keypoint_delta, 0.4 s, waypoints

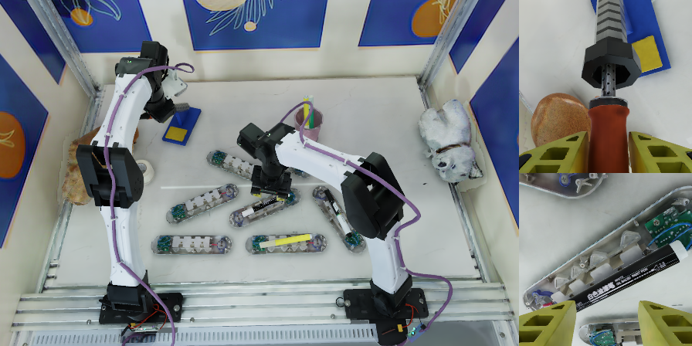R 9 881 439, -7 100 -4, 98 6 -17, 41. L -304 788 660, -19 93 32, 75 35 -57, 25. Camera 956, -2 86 50, 100 2 0

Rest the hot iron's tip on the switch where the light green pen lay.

R513491502491496533485503491 L508514512479491512518509484
